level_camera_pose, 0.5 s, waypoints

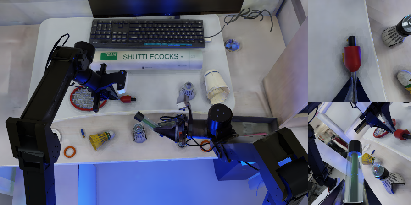R 8 780 289, -99 9 7, 11 72 69, 26. L -136 829 418, 51 86 -5, -8 0 -100, 6. Camera 909, 0 90 43, 100 1 0
R502695322401509507511572569026 L466707354551586495492500400006

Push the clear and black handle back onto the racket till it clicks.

R502695322401509507511572569000 L465687345535593510459525412000
